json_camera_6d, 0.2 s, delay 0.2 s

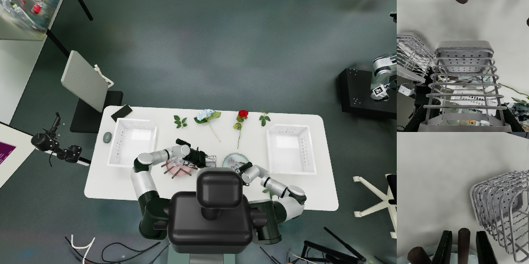R 233 357 1348, -37 46 80, -93 -17 -34, 27. L 58 202 1307, 72 37 59, -5 -81 58, 78. Camera 1434, 0 -35 -94
{"right": {"position": [0.233, 0.357, 1.348], "rotation": [0.022, 0.870, -0.492, -0.927, -0.167, -0.336], "gripper": 0.027}, "left": {"position": [0.058, 0.202, 1.307], "rotation": [-0.696, 0.445, 0.564, -0.052, -0.815, 0.578], "gripper": 0.078}}

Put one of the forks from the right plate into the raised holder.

{"right": {"position": [0.233, 0.357, 1.338], "rotation": [0.025, 0.871, -0.491, -0.927, -0.163, -0.337], "gripper": 0.000}, "left": {"position": [0.058, 0.202, 1.307], "rotation": [-0.696, 0.444, 0.564, -0.052, -0.815, 0.577], "gripper": 0.036}}
